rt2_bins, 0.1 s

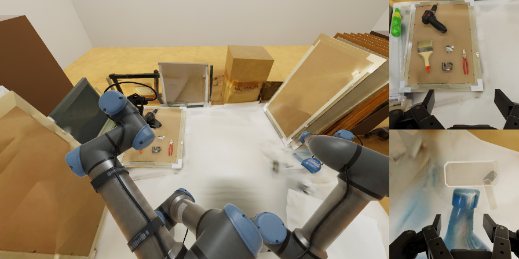R 449 -824 23, 8 -15 -99, -86 -51 0, 65. L 381 308 441, 49 0 -87, -3 -100 -2, 87. Camera -128 58 972, 68 1 -73, 1 -100 -1

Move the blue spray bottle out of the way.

0 128 128 129 128 128 128 182 128 128 128 128 128 128 1
